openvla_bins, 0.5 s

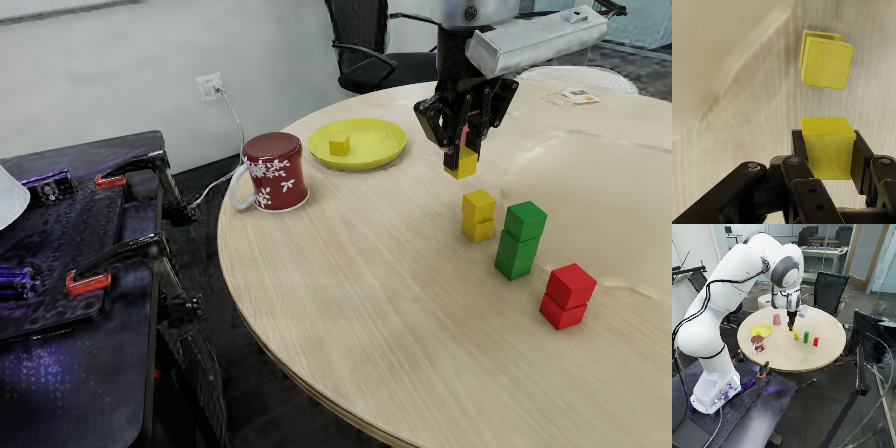R 164 -89 546, 11 77 63, -90 35 -27, 30. Camera 375, -9 -79 -61

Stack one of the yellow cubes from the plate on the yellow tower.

139 141 117 128 140 137 0
